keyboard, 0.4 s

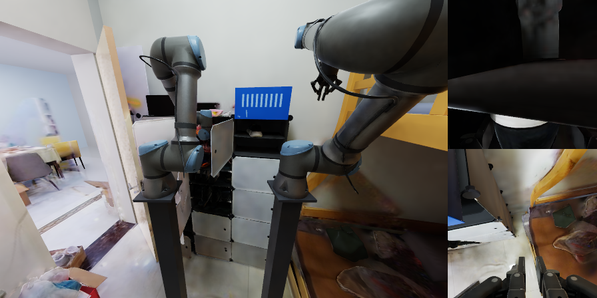R 523 -40 787, 13 94 31, 93 0 -37, 16. L 29 177 1145, 52 0 85, -85 -1 52, 85. Camera 387, 0 30 95, 100 0 0

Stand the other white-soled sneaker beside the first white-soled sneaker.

R> x1 L> d1 w4
